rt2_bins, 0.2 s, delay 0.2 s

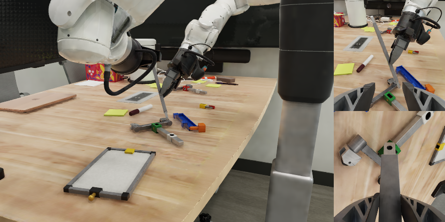R 391 99 112, 31 61 -73, -27 79 54, 22. L 351 313 216, 16 -92 -34, -98 -18 0, 30. Camera 28 880 294, 39 -88 -27, -91 -40 0

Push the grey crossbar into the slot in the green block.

0 125 141 135 109 94 159 255 128 128 128 128 128 128 154
